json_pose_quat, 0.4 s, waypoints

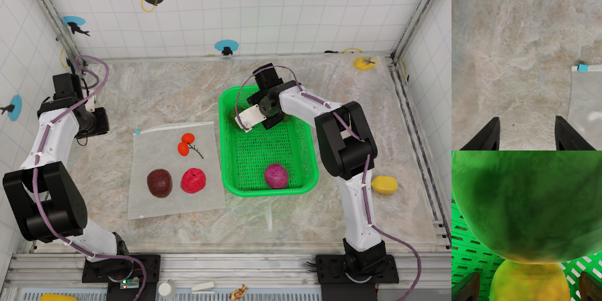R 479 -77 39, 42 19 -89, 71 54 45, 68. L 365 396 143, 44 11 -89, 23 -97 0, 34. Camera -177 -10 947, 50 4 -87, 1 -100 -4
{"right": {"position": [0.479, -0.077, 0.039], "rotation": [0.145, 0.443, 0.865, 0.185], "gripper": 0.068}, "left": {"position": [0.365, 0.396, 0.143], "rotation": [0.028, -0.966, -0.114, -0.230], "gripper": 0.034}}

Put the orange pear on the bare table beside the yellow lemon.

{"right": {"position": [0.478, -0.078, 0.037], "rotation": [0.144, 0.443, 0.866, 0.183], "gripper": 0.062}, "left": {"position": [0.364, 0.396, 0.143], "rotation": [0.028, -0.966, -0.115, -0.230]}}
